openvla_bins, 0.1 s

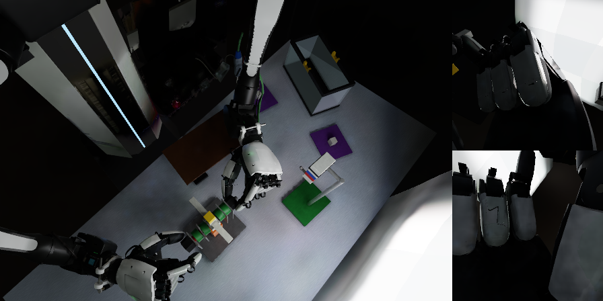R -87 215 639, 71 -67 21, -62 -46 64, 51, tips 39 106 69, 40 30 76, 23 74 8, 39 72 -5, 53 72 -17. L 15 120 687, -70 69 -19, 61 44 -66, 26, tips 30 -98 71, 31 -45 74, 19 -74 9, 32 -73 -5, 47 -73 -20. Camera 857, 0 -36 -93

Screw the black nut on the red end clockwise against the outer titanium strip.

127 128 127 108 146 121 157 128 128 128 128 128 128 128 128 128 128 128 128 128 128 128 128 128 128 128 128 128 33 128 128 128 128 128 128 128 128 128 128 128 128 128 128 128
